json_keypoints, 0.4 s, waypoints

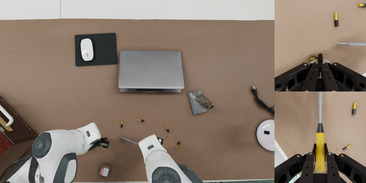R 293 -78 87, 1 -2 -100, 95 -32 1, 19. L 333 139 33, -10 -37 -93, -24 -89 38, 0. Camera 451 4 866, 12 -2 -99, -2 -100 2
{"right": {"points": [292.1, -75.4, 207.0, 274.9, -71.3, 86.8, 311.5, -83.8, 87.3]}, "left": {"points": [344.6, 183.1, 144.0, 330.2, 130.1, 36.8, 335.0, 148.2, 29.2]}}

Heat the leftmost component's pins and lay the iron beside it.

{"right": {"points": [271.3, -50.1, 205.5, 261.9, -49.0, 85.5, 281.3, -53.9, 85.6]}, "left": {"points": [333.7, 189.7, 148.1, 322.1, 136.3, 40.8, 326.2, 154.4, 33.2]}}
